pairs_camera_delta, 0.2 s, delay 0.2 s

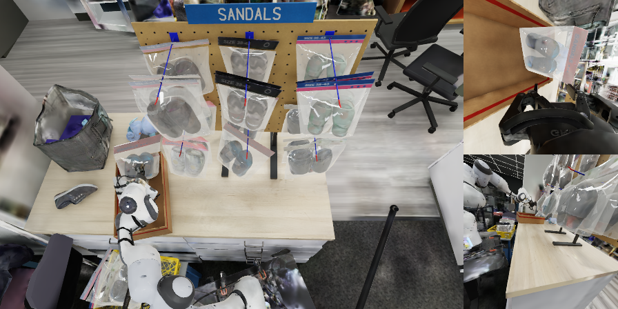R -437 93 1380, -11 -30 95, -14 -94 -31, 75. Camera 1447, -6 -49 -87

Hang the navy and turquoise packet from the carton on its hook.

position x=-6 y=-63 z=+33 rotation rx=+7.4 ry=-3.4 rz=+0.1 grip=+1
